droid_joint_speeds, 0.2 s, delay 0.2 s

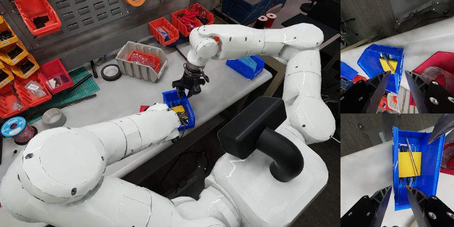R joints 19 -33 -15 -106 8 -19 77, 416 -171 70, 7 16 -98, 40 90 18, 33. L joints 131 64 -131 -132 15 1 -24, 357 -44 68, 36 -42 -83, 39 88 -28, 33. Camera 20 238 781, 42 -35 -84, -64 -77 -1

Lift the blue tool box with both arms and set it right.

[0.10, -0.01, -0.12, -0.01, 0.03, 0.00, -0.05, 1.00, 0.00, 0.01, -0.01, 0.00, 0.00, -0.01, 0.00, 1.00]
